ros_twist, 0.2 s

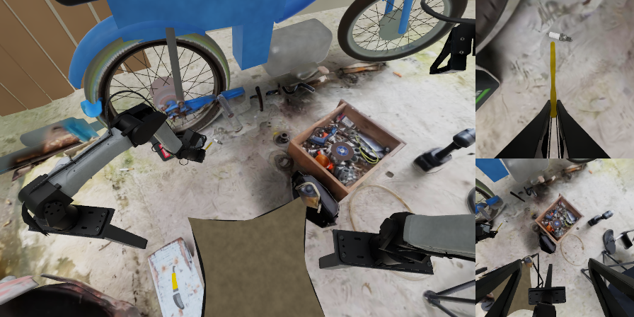R 272 -450 758, 46 -2 -89, -3 -100 1, 98. L 432 195 88, 43 -14 -89, -23 -97 5, 10. Camera -95 -92 1032, 48 9 -87, 10 -99 -4

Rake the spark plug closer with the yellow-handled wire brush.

right_twist: {linear: {x: 0.000, y: 0.000, z: 0.000}, angular: {x: 0.00, y: 0.00, z: 0.00}}
right_gripper: {position: 0.098}
left_twist: {linear: {x: 0.081, y: -0.076, z: -0.070}, angular: {x: -0.41, y: -0.33, z: 0.82}}
left_gripper: {position: 0.000}
